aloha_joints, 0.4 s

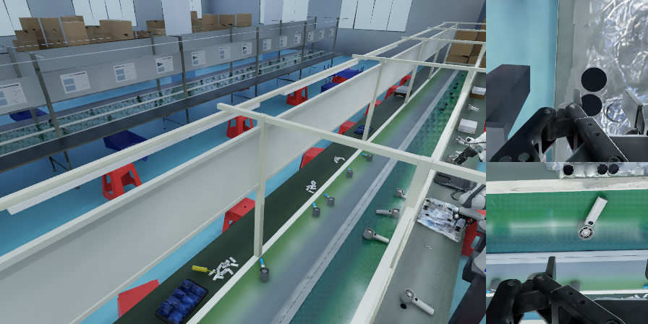R joints -4 -62 -7 -161 -2 125 -8, 345 -273 393, 45 1 -89, 2 100 2, 88. L joints -39 0 -19 -167 5 167 23, 184 -67 44, 3 2 -100, 100 5 4, 46. Camera 415 2119 1449, 54 -68 -49, -78 -62 0
[-0.682, -0.006, -0.326, -2.911, 0.092, 2.907, 0.397, 0.53, -0.077, -1.086, -0.116, -2.804, -0.037, 2.190, -0.135, 1.00]

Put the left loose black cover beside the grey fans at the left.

[-0.694, 0.001, -0.323, -2.905, 0.121, 2.909, 0.354, 0.53, -0.077, -1.086, -0.116, -2.804, -0.037, 2.190, -0.135, 1.00]
